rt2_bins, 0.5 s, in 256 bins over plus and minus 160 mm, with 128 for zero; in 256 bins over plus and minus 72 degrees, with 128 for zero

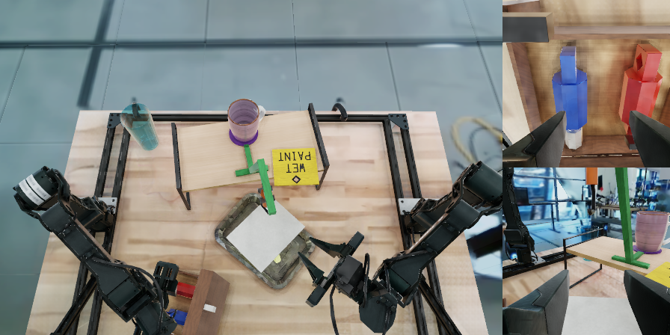R -123 -112 246, 63 78 0, 78 -63 0, 39. L -230 221 78, -4 -19 -98, 98 -22 0, 44. Camera -312 4 1072, 43 1 -91, 1 -100 -1

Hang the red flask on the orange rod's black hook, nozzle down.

0 128 128 128 128 128 128 128 157 123 132 126 129 129 112
